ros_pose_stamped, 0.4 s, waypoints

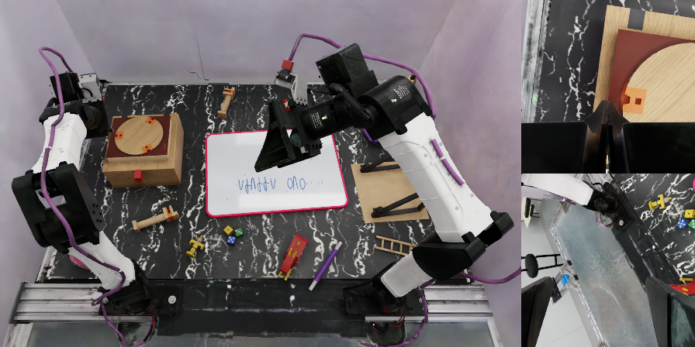R 178 -12 389, -2 84 -54, 54 -44 -71, 91. L 424 439 158, 63 13 -77, 21 -98 0, 0. Camera -168 12 930, 51 -1 -86, 0 -100 1
right_pose: {position: {x: 0.1782, y: -0.0117, z: 0.3895}, orientation: {x: -0.840, y: -0.253, z: -0.125, w: 0.463}}
right_gripper: {position: 0.0908}
left_pose: {position: {x: 0.4244, y: 0.4389, z: 0.1578}, orientation: {x: -0.935, y: -0.099, z: -0.339, w: 0.036}}
left_gripper: {position: 0.0000}

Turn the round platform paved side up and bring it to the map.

right_pose: {position: {x: 0.1772, y: -0.0124, z: 0.3893}, orientation: {x: -0.843, y: -0.252, z: -0.125, w: 0.458}}
right_gripper: {position: 0.0911}
left_pose: {position: {x: 0.4224, y: 0.4369, z: 0.1478}, orientation: {x: -0.936, y: -0.095, z: -0.337, w: 0.036}}
